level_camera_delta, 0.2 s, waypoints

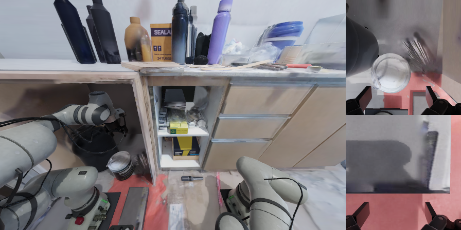R -248 922 42, 0 99 12, 100 0 2, 88. L -388 520 517, -1 99 14, 100 1 4, 88. Camera 949, 1 54 84, 100 -2 0

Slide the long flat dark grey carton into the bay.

R497513512502500500500 L500500500500500500500
